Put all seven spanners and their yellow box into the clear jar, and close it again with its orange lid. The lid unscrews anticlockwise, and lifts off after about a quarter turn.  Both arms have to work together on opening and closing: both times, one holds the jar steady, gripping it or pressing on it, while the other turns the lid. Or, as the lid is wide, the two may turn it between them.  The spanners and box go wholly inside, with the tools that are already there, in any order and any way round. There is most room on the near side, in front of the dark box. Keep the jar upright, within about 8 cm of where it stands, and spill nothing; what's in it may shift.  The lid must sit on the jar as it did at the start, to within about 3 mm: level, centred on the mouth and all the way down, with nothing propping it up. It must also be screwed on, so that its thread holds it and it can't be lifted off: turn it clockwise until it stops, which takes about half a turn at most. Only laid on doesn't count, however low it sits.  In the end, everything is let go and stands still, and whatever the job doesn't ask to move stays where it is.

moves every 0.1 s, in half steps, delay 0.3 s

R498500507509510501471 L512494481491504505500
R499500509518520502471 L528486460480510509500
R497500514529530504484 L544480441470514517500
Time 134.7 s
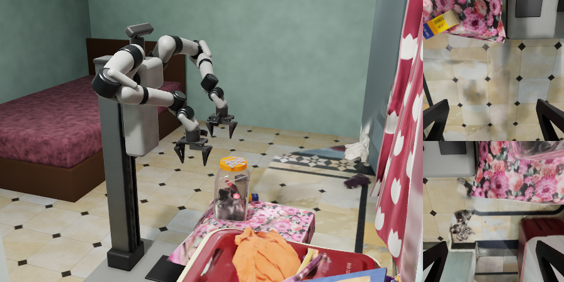C520 R484666652502600499594498466089e414579620 L512668737498600499407498536089e484580808

R492502518536538506500e485492499 L547480430465518526500
R492504518538542505500e483486500 L552478421461520527500e532528476
R496502512538542505500 L545478413459522528500e539544467
R502496512537542503500 L546478411458522526500
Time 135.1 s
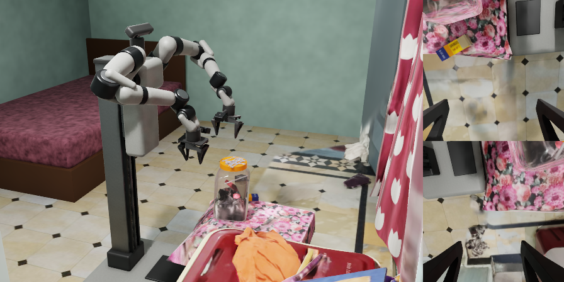C520 R483665657500599517588509453059e412579619 L519665728489598483410497544089e486581807

R492504514539544507500 L550478409458522526500
R490506514537544508500 L536490408462524529500
R497504510536544506500 L533494405461526527500
R500504511538542505500 L513510412470528522500
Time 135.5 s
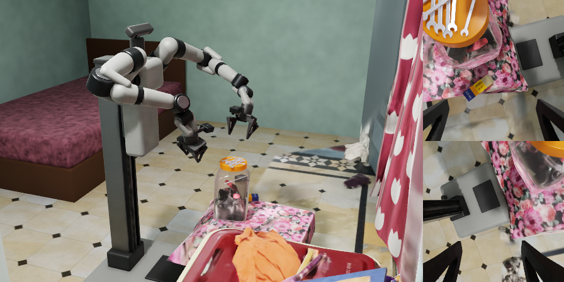C520 R482664663505589546571530436060e409577619 L531659712468585459419497558089e493591800

R498506507536542506500 L497526422480526516500
R498508505537542508500 L486530445490520508500
R499510504538542510500 L484526463495514504500e512508451
R506512500538542510500 L494510485498508501500e509486473
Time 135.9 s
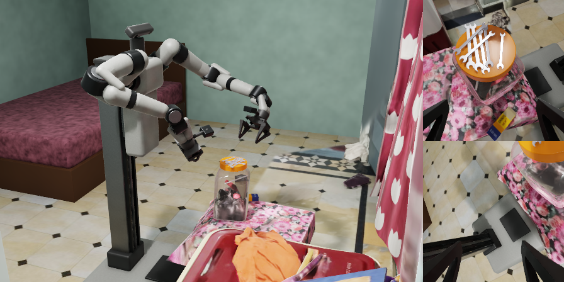C520 R482663668518572567549553431060e405577619 L538659696447568449431500572089e500606785

R508514499539542509500 L504496494
R514516493539542507500 L505488492
R514518493539542509500 L504492492
R522520485541542508500 L502496495
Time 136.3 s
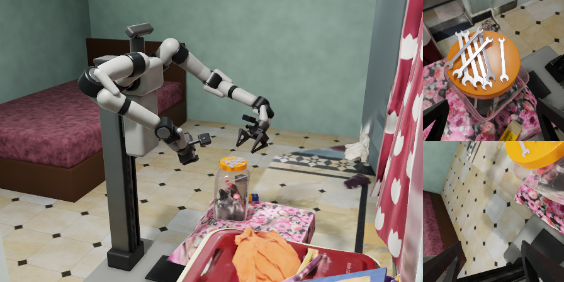C520 R484663670537552577526574438060e403578619 L535666691440564453437499578089e502610776

R530522483541540508500 L502496495e506480493
R537524480541540506500 L501496496e506476493
R542522480543540506500 L501496497
R535522481536534506500
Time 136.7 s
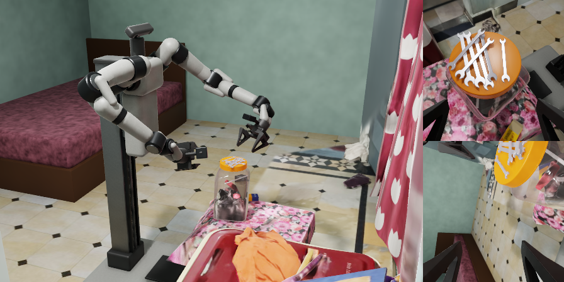C520 R489665668558531575506590458060e402583619 L536665691440564452437500578089e502609776

R532520482529528504500
R525514487520520503500
R516512492514514503500
R508506497507506502500 Le504482494
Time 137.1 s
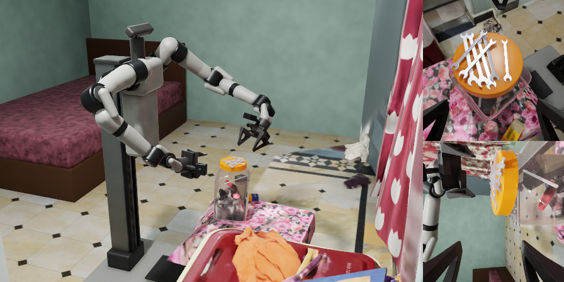C520 R496668664576515564494599485060e404592618 L536664691440564452437500578089e503607775

R503504497 Le504484494
R501504496 L504498499
R501504497 L503496497
R501504497
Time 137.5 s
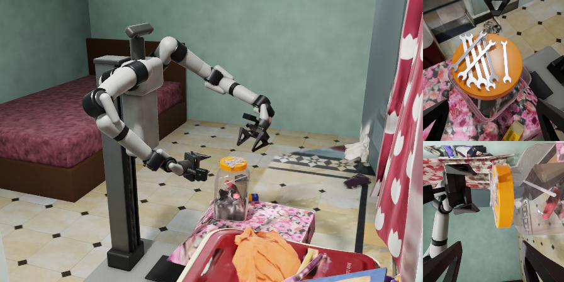C520 R499670663580510559492599494060e405595618 L536664691440564452437500578089e503606775

L499504503
L501502502
hold
hold
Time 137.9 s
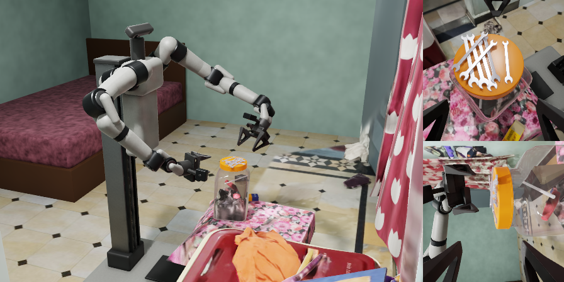C520 R499670662581510558492599494060e405596618 L536664690440564451437500578089e503605774

hold
hold
R508504505501500497500 L498508494503504497500
R518508508 L496518489504510494500
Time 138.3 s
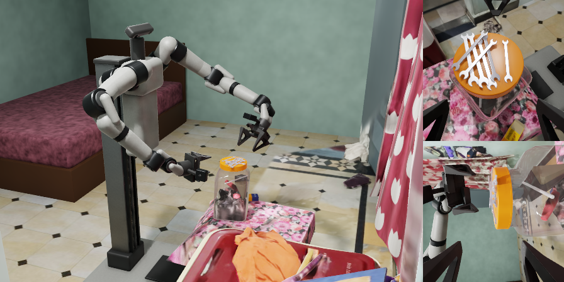C520 R499670662581510558492599494060e405596618 L536664690440564452437500578089e503605774

R528512519503500497500 L494532479507518491500
R536514523504500494500 L492540473510524488500
R539516526504500494500 L491538469509524488500
R539518524503500497500 L489536470507522489500e502498431
R531518521501500497500 L491528482504512494500e502492452
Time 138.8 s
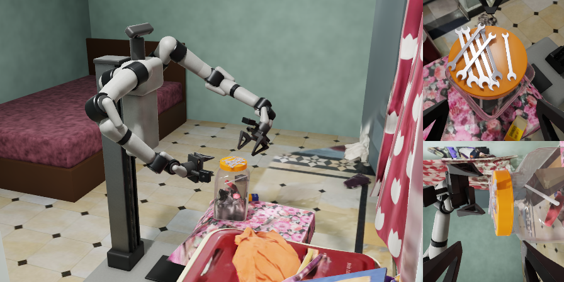C520 R504671664581507558495600496060e407601619 L536669688440569459444500583089e504606768

R523520517 L493520492503506497500
R510520511 L497510492
R504518505e498524505 L500510500
R501514502e493520505 L503506501
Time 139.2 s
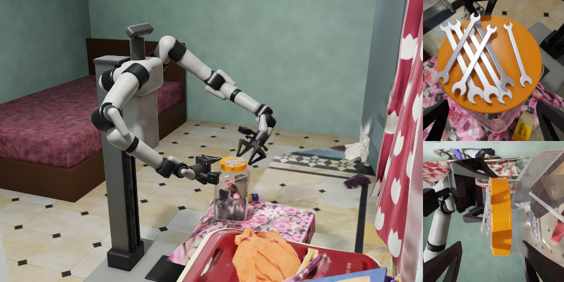C520 R511674668582502558498600499060e411609620 L533676683439573469454499589089e505607757

R495514504 L503504501e501488491
R492512507 L503504503e501486491
R493510509 L504498499
R493508511 L502496495
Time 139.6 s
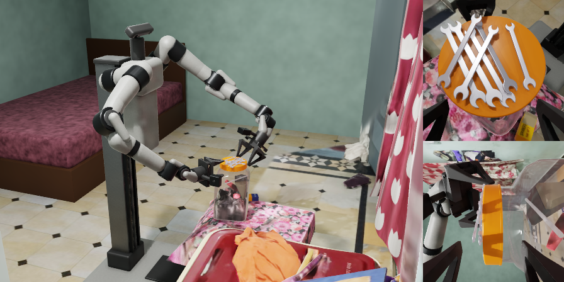C520 R513676667582502557499600498060e411613621 L533677683440574470455499589089e504607756

R493508511
R493510509
R493510509
R493508511
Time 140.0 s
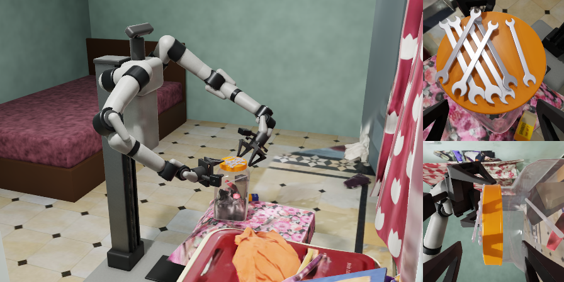C520 R513676667582502557499600498060e411613621 L534677683440574470454499589089e505606755

R493508511
R493508509
R493510509
R493510509
R493510509
R493510509
R494510507 L495500498
R492510507 L489500493
R493508509 L486498492
R493508509 L491496493
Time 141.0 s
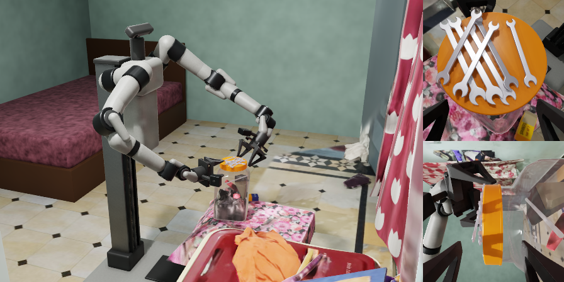C520 R513676667582502557499600498060e411613621 L533677683440574470454500589089e505606755

R492510507 L494496496501498502485
R494510507 L496496499501500502485
R492510507 L496498499500500500486e500488494
R493508509 L495498498498500501486e500490494
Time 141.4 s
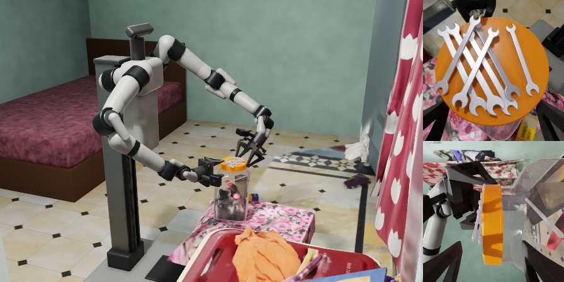C520 R513676667582502557499600498060e411613621 L532677682441574470455500589089e505605756

R493508509 L496496499501492502486
R492510507 L497496503501484502490
R492510507e492512503 L491496505499470503490
R492510507e492514503 L491498510498462501490
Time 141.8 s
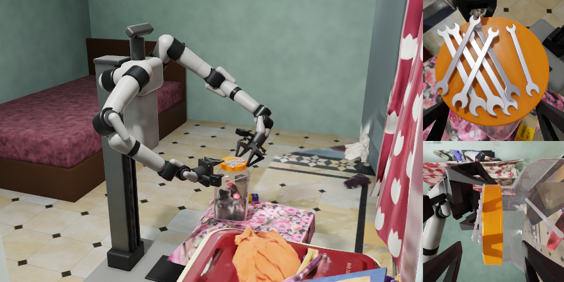C520 R513676667582502557499600498059e411613621 L532677682441575469453500588088e505603757

R492512507 L491496510498458501490
R492510507 L489496510498460501490
R492510507 L488496509500458500490
R491510505 L488496509500458500490
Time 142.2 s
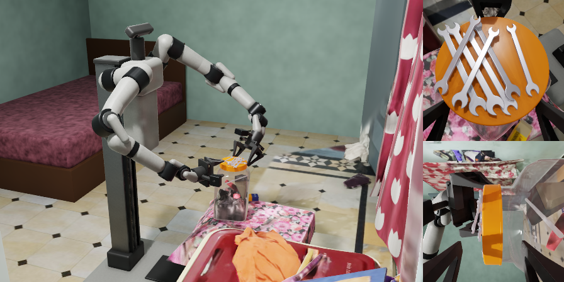C520 R513676667582502557499600498059e410614622 L531677684449574457435500576088e504600767

R491510505 L489494506498458501490
R492510507 L487496505498458501490
R492510507 L487494505498458501490
R492510507 L488494502498458501490
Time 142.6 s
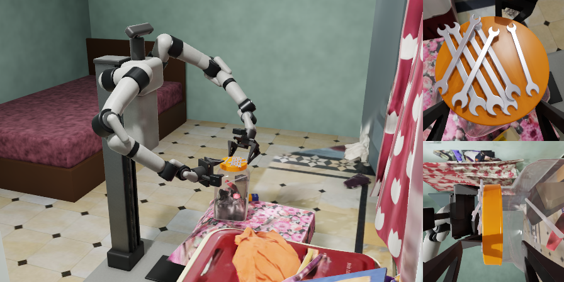C520 R513676667582502557499600498059e410614622 L528677686464575444415500553088e502595778

R492510507 L488496502500458500490
R492510507 L484498504500458500490
R492510507 L484500502500458500490
R492510507e492512503 L485498501498458501490
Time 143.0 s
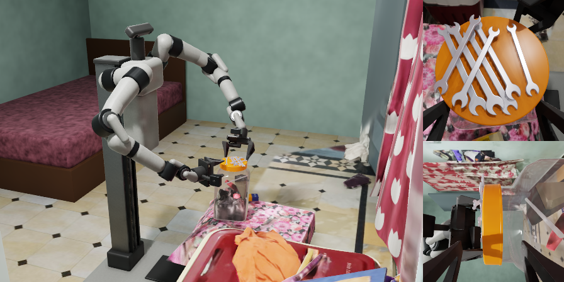C520 R513676667582502557499600498059e410614622 L526677687483575436403499525087e500592784

R492508507e491512503 L483500500498458501490e493524515
R491512505 L485500499500458500490e493530511
R491512505 L489500498501468502490
R491510505 L491500499501476502490
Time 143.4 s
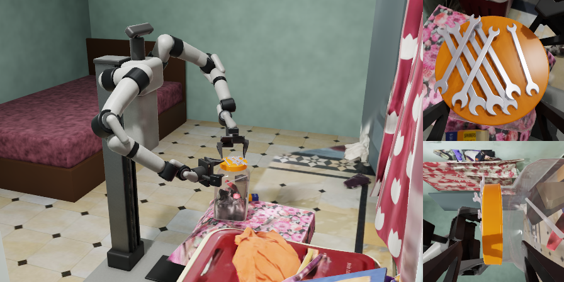C520 R513676667582502557500600498059e410615622 L523677687503575434400500495087e498593788

R489506506496498508488 L495498498498488501490
R484504504492498514488 L499498496
R484498502491498516494
R494488489488500513500
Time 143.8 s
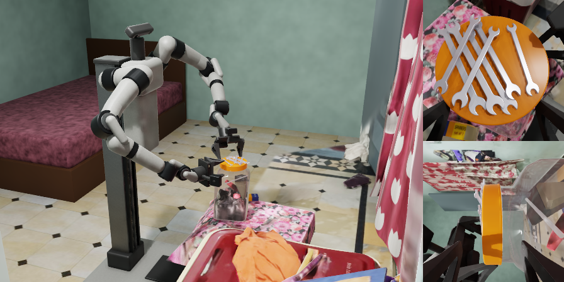C520 R513676668582502557499600497056e409615622 L521677687517575436403500475087e497598789

R503486486491502505500
R504488488
R501494491
R502494493
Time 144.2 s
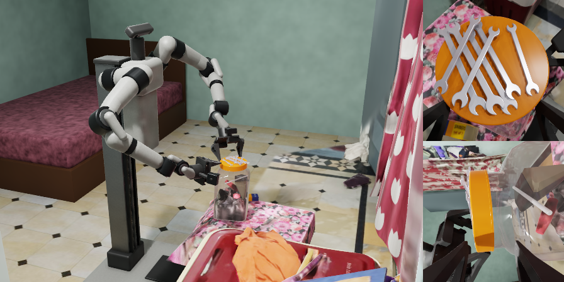C520 R510677670580514558488599492046e408612621 L521677687517575436403500474087e497598789

R504494492
R504496492
R502496495
R502496495
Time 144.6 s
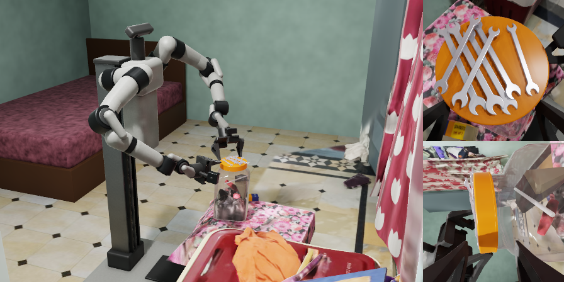C520 R510677669580515558488599492046e408611620 L521677687517575436403500474087e497598789

hold
hold
hold
R510496505
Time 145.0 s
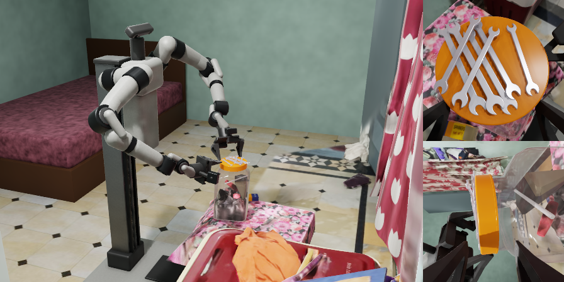C520 R510677668581515557488599491046e408610620 L521677687517575436403500474087e497598789

R521492510
R521494511
R517496511
R511498507500498500482
R509500501500500500482
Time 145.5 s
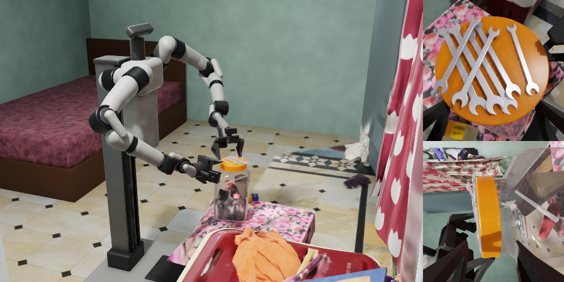C520 R512676669580515557488599491046e409611620 L521677687517575436403500474087e497598789

R506498500500500500483
R508496504501500497493
R507494502501500497483 L498500501500500500514
R506494504501500497487
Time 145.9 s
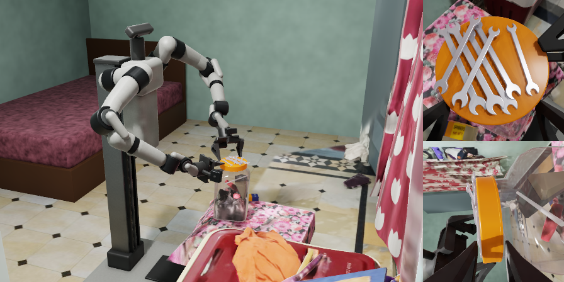C520 R513676670580516558487599491026e409612621 L521677687517575436403500474087e497598789

R506494504501500497488
R505496502502500499489
R505498502500500500489
R504496501
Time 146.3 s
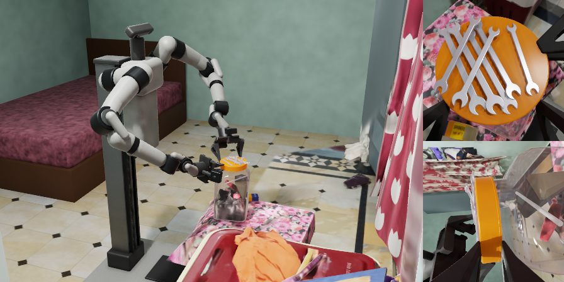C520 R513676670580516558487599491020e409612621 L521677687517575436403500474088e497598789

R503492501 L497482510
R502488499e491502499 L496464518500504500500
R500484500e491500499 L502452518496514499500
R499482498 L509458518491522499500
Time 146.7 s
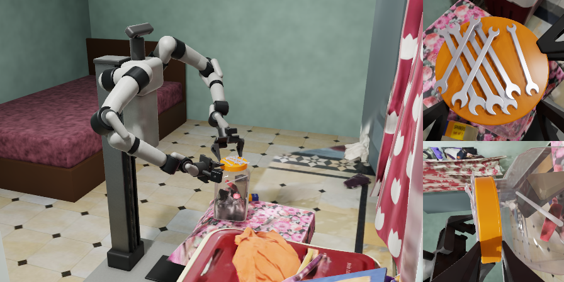C520 R513676670580516558487599491020e409612621 L521677687517574436404500474089e497597789

R499488498 L516480522496512495500
R499494498 L513498517
R499496498 L505502507
R499496498 L501502504
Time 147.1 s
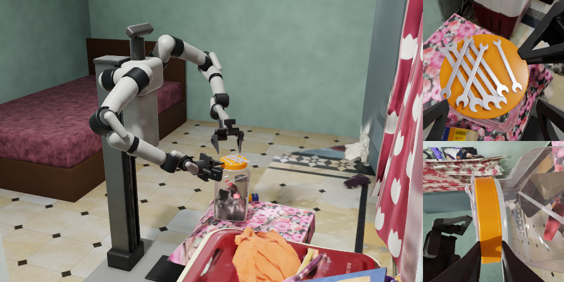C520 R513675670580517558486599491020e408612621 L520668688511571430401499483089e495591793

R500496500 L501502504
L503502503
L503502503
L501502504
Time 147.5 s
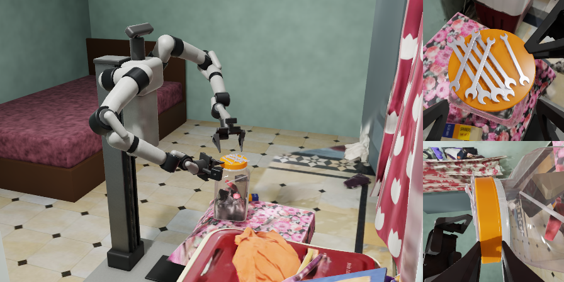C520 R513674670580516558486599491020e408612620 L521668690512571430401500483089e495590794

hold
R500494500 L501482502
R500488500 L501464502
R500482500 L498454501499502503500
R500480500 L505454502499502503500
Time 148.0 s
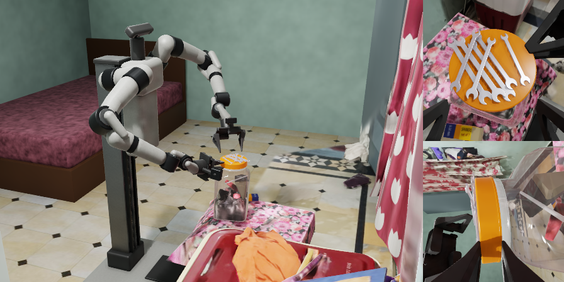C520 R513674670580516558486599491020e408611620 L521667689512571430401500484089e495590794

R502478510501502502490 L508460510496506501500
R499478520 L506466517496510501500
R496488548501508502490 L515482546494512502460
R497500567499514503490 L520486561492516501460
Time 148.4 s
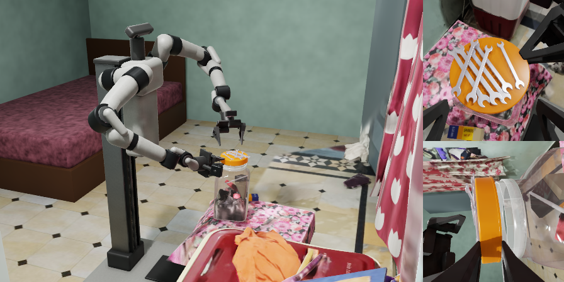C520 R514669670581515557488599492020e408609620 L521659689509570429401500487089e493585796

R495504585501514502490 L524496576494518500460
R493506590503514503490 L524500576492518501473
R497508586503514501490 L525504574490520502489
R498510588503514501490 L522512573491522503500
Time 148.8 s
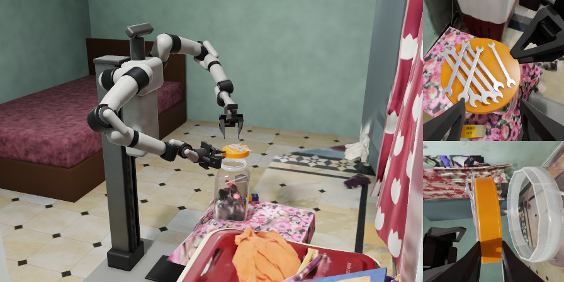C520 R515665679585515550488599492020e407611621 L522655697499566425400498499047e489580802

R498520588503514501490 L520522572491522503500
R498522588503512501490 L518528568491522503500
R501532578501512502490 L517538564491524503500
R500538575501512502490 L516542560491524503500
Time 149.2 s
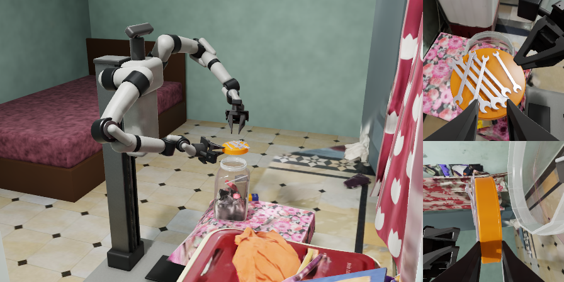C520 R514667695590515540486599494020e408624627 L527655711486560421401498517028e484578807

R500544575503512501490 L514548555491522503500
R499546573503512501490 L508550546489522506500
R500548570503510501490 L508554544491520505500
R500548570503510501490 L506556545492518503500
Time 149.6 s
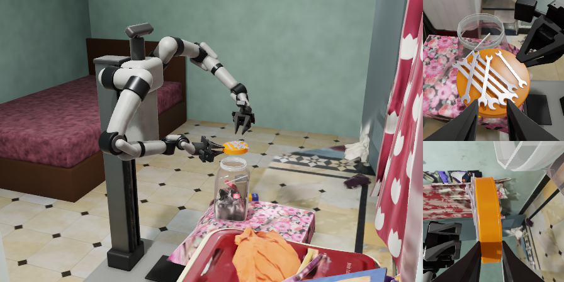C520 R515673709594515531486599495020e411639639 L532661725472555421406499533028e485584807

R499540562500508500490 L503554537492516503500
R497532556500506500490 L503554531493514505500
R498520541502504499490 L499546520495510504500
R498512530 L496538512497506503500
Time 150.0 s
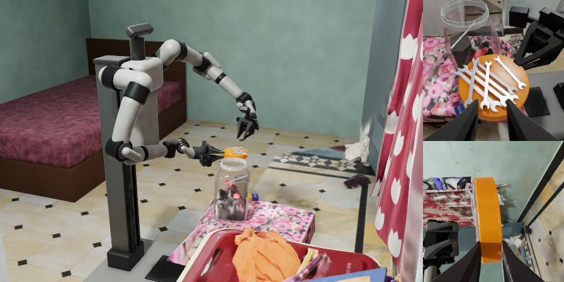C520 R515684721596516523484599496020e413650652 L535670735460550423411500546028e489595804

R499502520 L497520503
R498498511 L500506500
R499496509
R499496509
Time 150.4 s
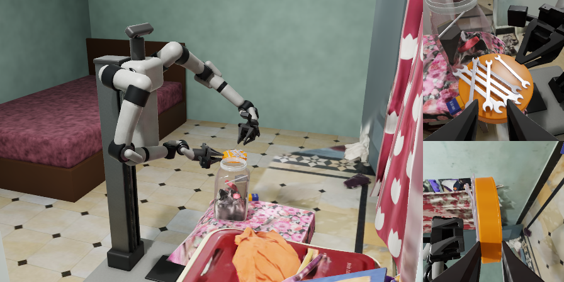C520 R515689727596517520483599497020e413654660 L535678739454547425415499552028e491604801

R499496509
R496498508
R496500508
R498500505
hold
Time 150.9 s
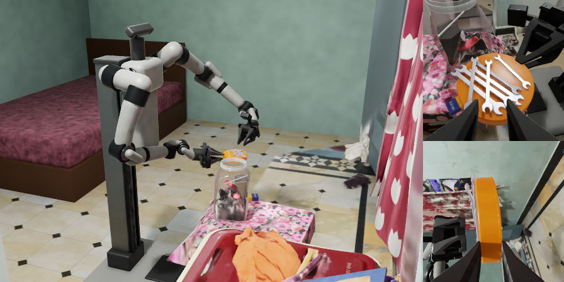C520 R515688727597516520484599497020e413654660 L535678739454547425415499552028e491605800

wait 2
L497514486498498501500
L493530475
L492532477
L498524488
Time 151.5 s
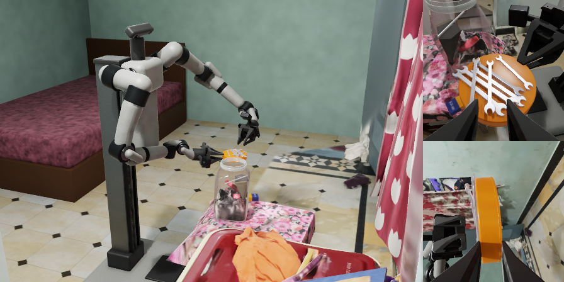C520 R515688728596516521484599497020e413654661 L535679739454547425415499552028e491606800

L506514498
L504512501
L500510500
L497508499
